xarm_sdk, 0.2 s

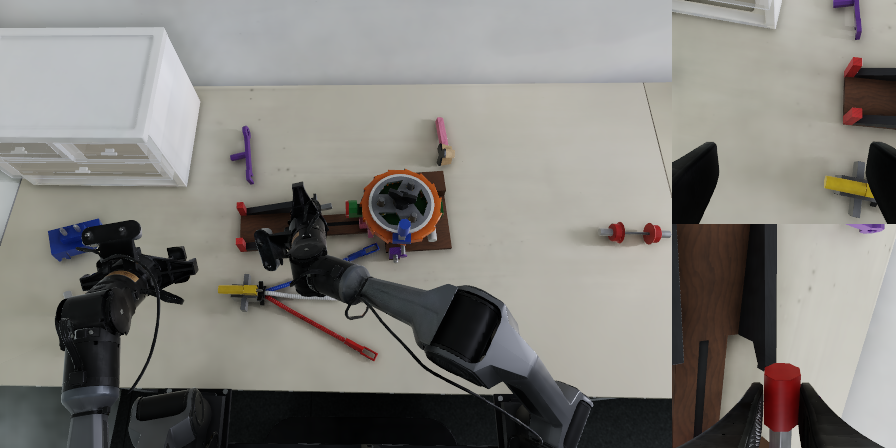R 363 103 108, 71 11 -69, 67 18 72, 18. L 229 329 236, 59 8 -81, 16 -99 2, 78. Camera -11 4 989, 37 5 -93, 2 -100 -4
right.set_servo_cartesian([363.2, 102.8, 108.3, 134.0, 3.0, 101.9])
right.set_gripper_position(151)
left.set_servo_cartesian([229.4, 329.0, 235.8, 178.5, -36.3, 10.2])
left.set_gripper_position(672)

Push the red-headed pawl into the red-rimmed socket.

right.set_servo_cartesian([371.5, 106.3, 95.7, 135.2, -1.3, 96.1])
right.set_gripper_position(0)
left.set_servo_cartesian([231.2, 332.2, 240.6, 179.3, -38.0, 10.2])
left.set_gripper_position(676)
